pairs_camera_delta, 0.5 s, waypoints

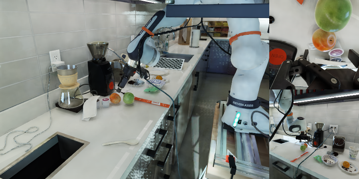R -97 0 1101, -50 81 31, 0 36 -93, 88. Camera 491, 0 -93 -36

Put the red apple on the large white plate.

position x=-24 y=+66 z=+28 rotation rx=-0.1 ry=-3.0 rz=-1.3
